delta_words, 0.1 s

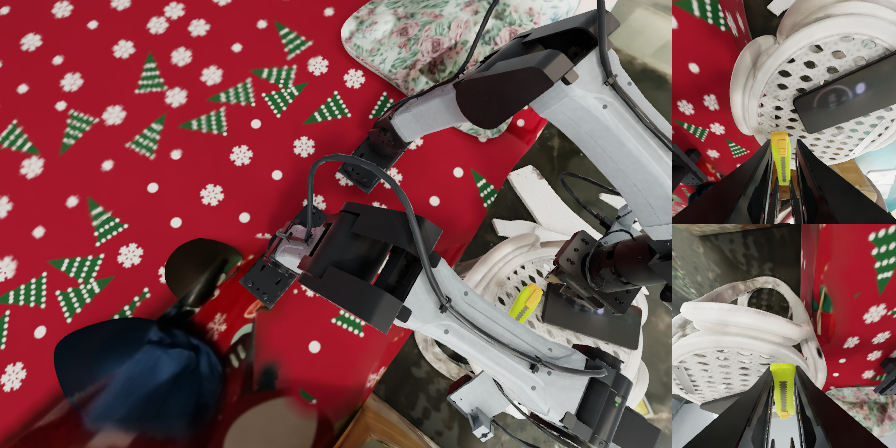R 250 607 -53, 12 98 14, -74 -1 67, 24. L 347 574 49, -5 100 -7, 73 -1 -69, 26. Camera 1110, 0 97 24, 100 0 0

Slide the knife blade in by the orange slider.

R right 22 down 4 near 4 tipaway 1 ccw 13 tipright 1 close 24 L left 3 up 17 away 40 tipaway 3 cw 7 tipright 11 open 10
